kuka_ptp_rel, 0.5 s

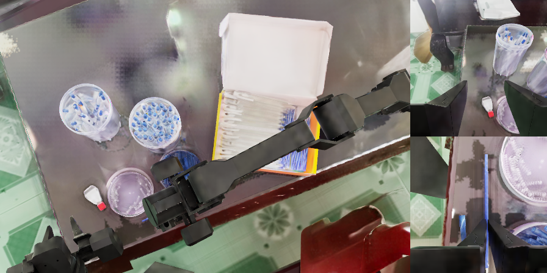R joints 12 141 120 -48 0 0, 161 158 31, 10 34 -93, 96 -28 -1, 0. L joints 54 44 50 -41 14 10, 257 321 249, 77 -30 -56, -35 -94 1, 39. Camera 106 112 1130, 11 -10 -99, -68 -73 0

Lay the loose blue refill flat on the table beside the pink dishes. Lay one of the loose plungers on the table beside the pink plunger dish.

R: PTP_REL {A1 0.01, A2 1.68, A3 0.09, A4 1.06, A5 -0.21, A6 -0.37}
R: GRIP(0.0)
L: PTP_REL {A1 0.47, A2 0.22, A3 0.18, A4 -0.08, A5 0.24, A6 0.44}
L: GRIP(38.5)
